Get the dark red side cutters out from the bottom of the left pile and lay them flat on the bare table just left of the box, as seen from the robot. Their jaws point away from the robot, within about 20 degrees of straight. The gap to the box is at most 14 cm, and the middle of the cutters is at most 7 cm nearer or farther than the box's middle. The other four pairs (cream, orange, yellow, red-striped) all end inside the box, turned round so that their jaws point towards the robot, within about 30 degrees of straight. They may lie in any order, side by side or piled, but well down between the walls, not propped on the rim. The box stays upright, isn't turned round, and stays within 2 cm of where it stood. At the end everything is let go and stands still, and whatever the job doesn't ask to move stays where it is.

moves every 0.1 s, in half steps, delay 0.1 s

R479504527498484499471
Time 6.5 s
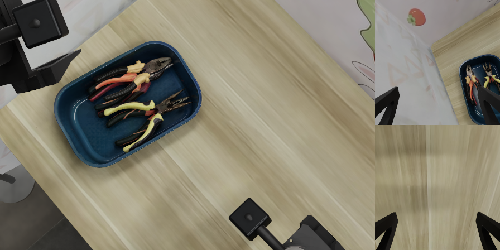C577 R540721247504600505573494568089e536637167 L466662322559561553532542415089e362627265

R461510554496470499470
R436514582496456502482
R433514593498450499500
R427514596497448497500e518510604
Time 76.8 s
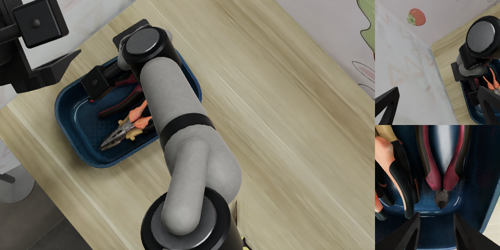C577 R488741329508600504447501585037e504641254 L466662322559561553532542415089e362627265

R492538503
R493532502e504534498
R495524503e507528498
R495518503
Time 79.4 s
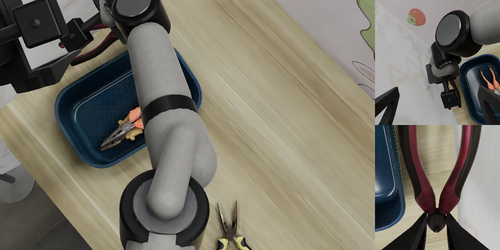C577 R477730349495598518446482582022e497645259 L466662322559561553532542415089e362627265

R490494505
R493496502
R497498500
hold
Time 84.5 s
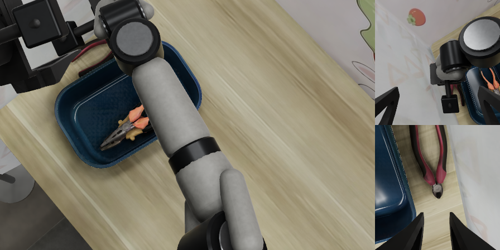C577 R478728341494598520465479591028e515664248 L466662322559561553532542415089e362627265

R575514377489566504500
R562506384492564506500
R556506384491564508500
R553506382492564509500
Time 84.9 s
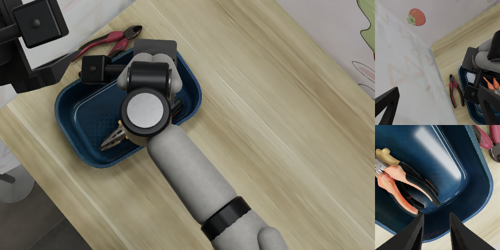C577 R490730321499599516505484599028e528668233 L466662322559561553532542415089e362627265

R560508380492564509500
R557508380495564509500
R556508384495566509500
R554508383496564510500
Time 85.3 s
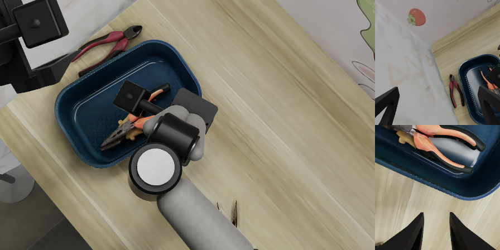C577 R503730296499599513554490584028e536669216 L466662322559561553532542415089e362627265

R554508383499564510500
R559506384501566508500
R556508381498566509500e520482398
R562498374502574507500e507494379
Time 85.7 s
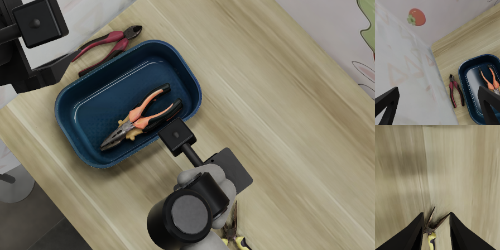C577 R512732277497599513582495558028e538673198 L466662322559561553532542415089e362627265

R573490349503588508500e492510336
R565512352499580507500e479524341
R556532369498570506500e459560361
R535538405496548502500e458562405
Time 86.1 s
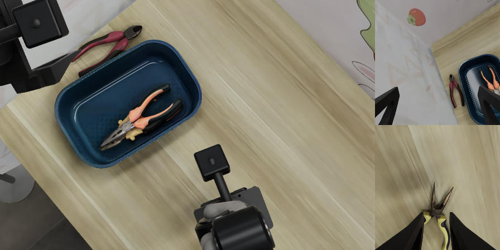C577 R519733267496598517593497536028e539673187 L466662322559561553532542415089e362627265

R499546443492518503500e477526459
R479524484495500506500
R502496504
R509492505
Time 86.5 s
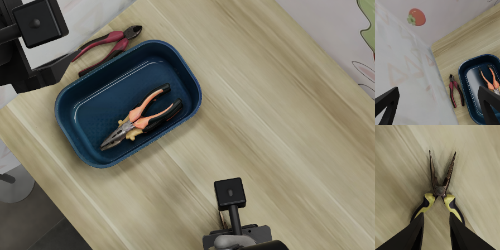C577 R522739255497599516599501516028e534681175 L466662322559561553532542415089e362627265

R504496501
R504498501
R504498501
R504498501
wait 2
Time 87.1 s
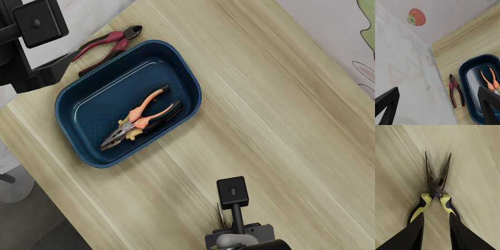C577 R523739255498599516599500516028e534681175 L466662322559561553532542415089e362627265

hold
hold
R499514502500502500531
R497530503500506500531
R495542506500506500520
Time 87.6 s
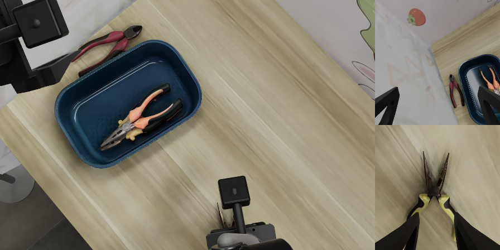C577 R524740255499599516599499515047e534681175 L466662322559561553532542415089e362627265

R488546508
R492540501e506486502
R494532498e508480499
R503520497
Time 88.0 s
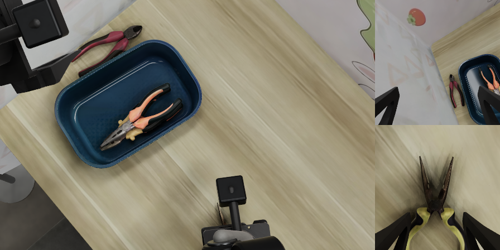C577 R522748256498599516599500513058e532684176 L466662322559561553532542415089e362627265

R507518495
R495514496
R497510495
R498504496
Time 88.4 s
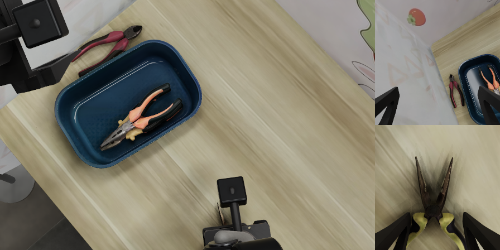C577 R523750256499599516599499513058e533682176 L466662322559561553532542415089e362627265

hold
R500502497
R498502499
R498502499
hold
R500502497500502500460
R498502499500502500460
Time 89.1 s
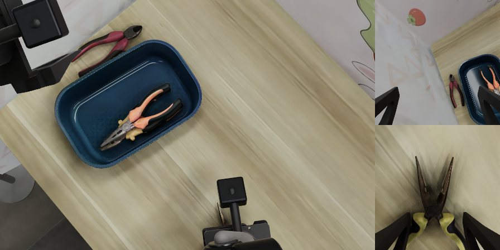C577 R523751256499599516599499513053e533682176 L466662322559561553532542415089e362627265

R500502500500502500460
R504498501498500499463
R504498501500500500463
R503500500500502500463
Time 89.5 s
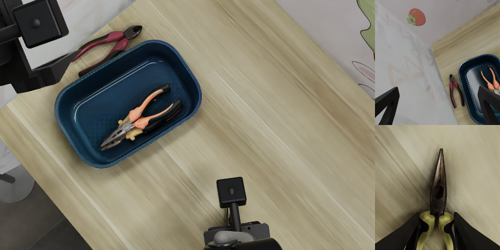C577 R523750256498599516599499513038e533682176 L466662322559561553532542415089e362627265

R500464503501496498490
R499424504501488498490
R486394509502478501490
R495380514503476500490e542406518
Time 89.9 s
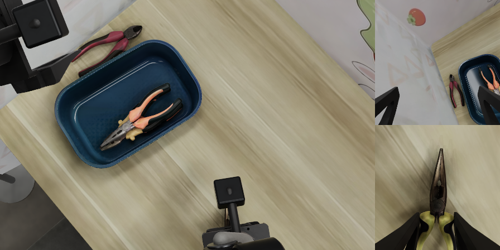C577 R522743256497599515599500517038e535679177 L466662322559561553532542415089e362627265

R469418550503456500490e545398558
R445460582501438498490
R428482607503428500490
R424482609504426498490
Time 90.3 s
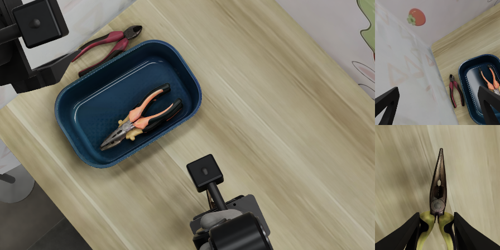C577 R514732265492599512588502547038e541662188 L466662322559561553532542415089e362627265

R435480611507428495490
R428484604503428497490e479426622
R419490596501426498490
R420492598501426498490
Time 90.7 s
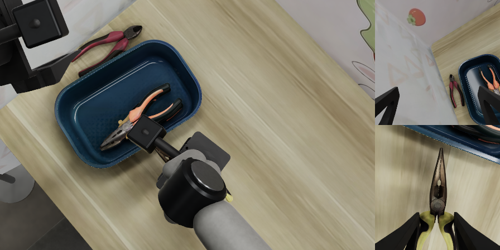C577 R502731282487599510560500580038e540648210 L466662322559561553532542415089e362627265

R422494596500426497490
R421496590500428497490
R414496590500428500490
R412498588497428500490
